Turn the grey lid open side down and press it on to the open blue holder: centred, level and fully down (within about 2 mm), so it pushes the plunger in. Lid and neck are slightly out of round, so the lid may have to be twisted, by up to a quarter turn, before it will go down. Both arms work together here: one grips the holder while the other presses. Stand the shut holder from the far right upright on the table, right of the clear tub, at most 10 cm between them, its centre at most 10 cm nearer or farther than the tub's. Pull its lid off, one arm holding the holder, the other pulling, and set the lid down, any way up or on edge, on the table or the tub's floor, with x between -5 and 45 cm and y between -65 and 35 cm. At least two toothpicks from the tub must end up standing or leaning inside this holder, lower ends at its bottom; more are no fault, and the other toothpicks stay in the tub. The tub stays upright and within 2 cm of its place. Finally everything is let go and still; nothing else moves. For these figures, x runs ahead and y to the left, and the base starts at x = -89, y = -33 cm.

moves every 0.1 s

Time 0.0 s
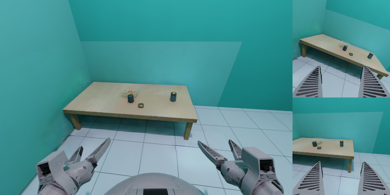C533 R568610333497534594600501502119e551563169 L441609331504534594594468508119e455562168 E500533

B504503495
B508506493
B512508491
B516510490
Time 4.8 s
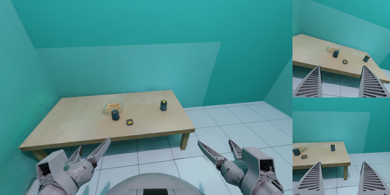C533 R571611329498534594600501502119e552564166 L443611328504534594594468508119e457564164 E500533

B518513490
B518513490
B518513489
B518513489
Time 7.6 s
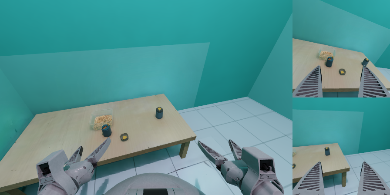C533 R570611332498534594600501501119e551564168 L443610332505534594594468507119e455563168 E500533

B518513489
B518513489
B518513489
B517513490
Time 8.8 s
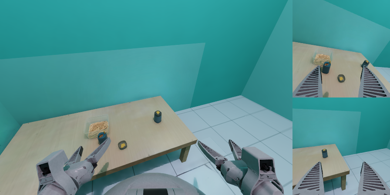C533 R571611330500534594600501500119e549564167 L443611332506534594594468505119e453563168 E500533

B518513489
B518513489
B517513490
B513510493
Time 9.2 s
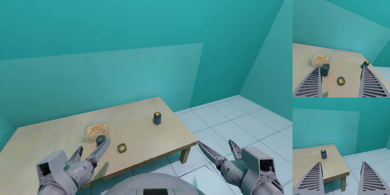C533 R571610332498534594600501502119e552563169 L443609332504534594594468507119e456562167 E500533

B509508496
B505505498
hold
hold
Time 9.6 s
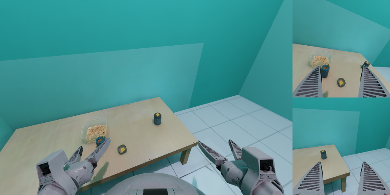C532 R571608334498534594600501502119e553561170 L443607333504534594594468508119e456560169 E500533

hold
hold
R490505503499496500460 L501501502501502500460
R480510506499493499460 L503502504502505501460
R473515509499490499478 L505503506503507501476e467508502
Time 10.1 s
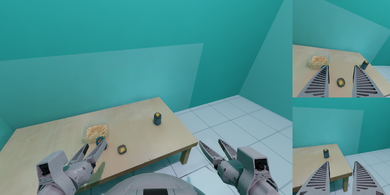C532 R566610335492535593600501508076e555564171 L443608333508532594595468503074e454562169 E500533

R468517510499488499500 L506503508504508501500e458508503
R467517510498487499500 L508504508503510502500
R480510507499492499500 L506502505502506501500
R481510508499492498500 L506503506503506501500
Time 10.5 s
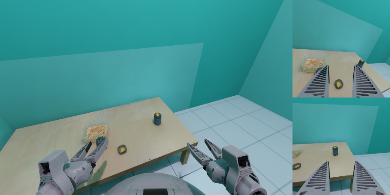C532 R555616338479537591597500523076e561571175 L445609336517529594595470492074e442565171 E500533

R473514509499490498500 L506504507503508502500e476509508
R468517510499488499500 L505504508504509502500e473511511
R479510507499492499500 L505502506503507501500
R479510508499492499500 L504502506503506501500
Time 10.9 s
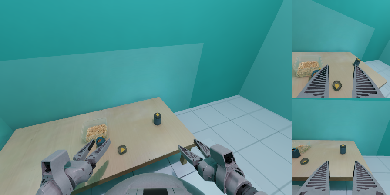C532 R545621341468539586594499535076e567579181 L447611338526525593594473481074e434568174 E500533

R471514509499489499500 L506502507503508501500
R467517510499488499500 L506503508504509501500
R480510508499492499500 L504501506503506501500
R481510508499492498500 L503502506503506501500
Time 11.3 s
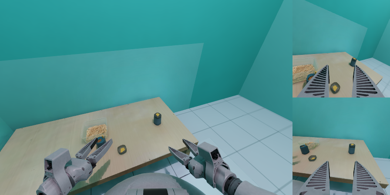C532 R534626344457541581588499547076e573586188 L449612341535522591592476470074e429572178 E500533

R473514509499489499500 L505502507503508501500
R468516510499488499500 L505503508504509502500
R480509508500493499500 L503501506503506501500
R480509508499492499500 L502502506502506501500
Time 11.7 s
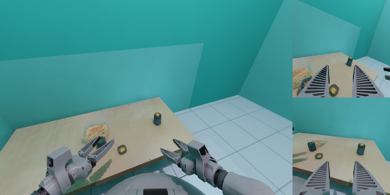C532 R524632346447542574581499559076e577592197 L451613343544519588589479460074e424576183 E500533

R473515509499489498500 L504502507503508501500
R470516512499488498500 L505503509504509502500
R482509509499493499500 L503501507503505501500
R483509509500493499500 L502501506503505501500
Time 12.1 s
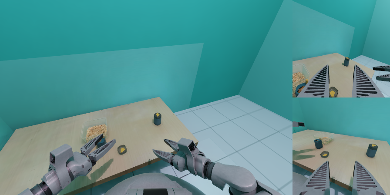C532 R514637349439544565573499569076e581598208 L453614345552517584585482451074e419579189 E500533

R473514508499489499500 L504503506504508502500
R469515512499488498500 L505504508504509502500
R482508511500493498500 L503502507503506502500
R484509511500493498500 L503502507503506502500
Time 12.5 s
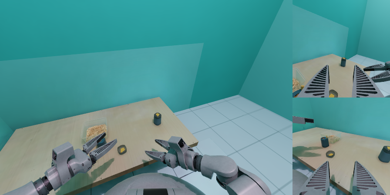C532 R503642352431546556563500578076e582602220 L454615347560514579580486442074e414582196 E500533

R475514509499489499500 L505503507503508502500
R471515513499488498500 L505504508504509502500
R483507512500493499500 L503502506503506502500
R484507512500493499500 L502502506502506502500
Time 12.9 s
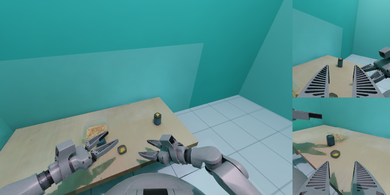C532 R493648354424548545552501586076e582605233 L456616350567512573574490433074e410585203 E500533

R475513510500490499500 L504504507503508502500
R473513513500489498500 L504504508504508502500
R483507513500493499500 L502502507503506502500
R486504512501494499500 L502501506502505501500
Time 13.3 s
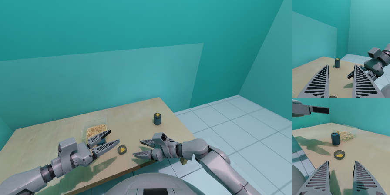C532 R484653357420550534540502591076e580606245 L458618352574511566567494426074e407587211 E500533

R484506508500494499500 L503502505502505501500
R485505508500494499500 L502502504502504501500
R488503508500495500500 L501501504502503501500
R491502507501496500500 L501502503502503501500e488494511
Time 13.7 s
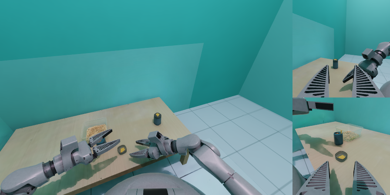C532 R478656358418550528533503594076e578606253 L459618353578510562563496422074e405587216 E500533

R492502505 L501502503501503501500e487492510
R493502503500498499500 L499501503
R494502503500498499500 L500499502501501501500
R495502504500498499500 L501499502
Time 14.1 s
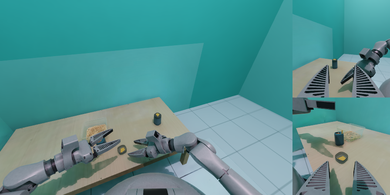C532 R476657359418551525531502595076e576606256 L459619354579510561561498421074e402586219 E500533

R495503503500497500500 L501500502501502500500e492495508
R495502503 L501501501e490494509
R497500502 L498500502
R497499501
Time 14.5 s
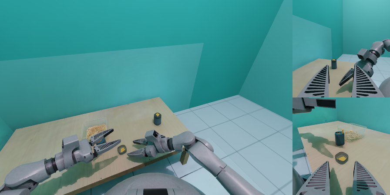C532 R474658360417550524529503596076e575606258 L460619354580510559560499420074e399584221 E500533

hold
hold
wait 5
R495503501
R490506502
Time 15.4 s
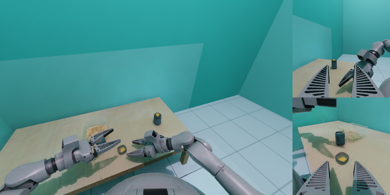C532 R473659360417551523528503596076e574606259 L459619354580510559560499420074e399584221 E500533

R481510506500499499500
R477511509
R483506509
R486505508
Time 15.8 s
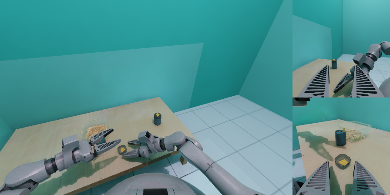C532 R465663362417552522527503596076e568606263 L459619354580510559560499420074e399584221 E500533

R486507507
R487506506
R490504505500499500500
R493502504
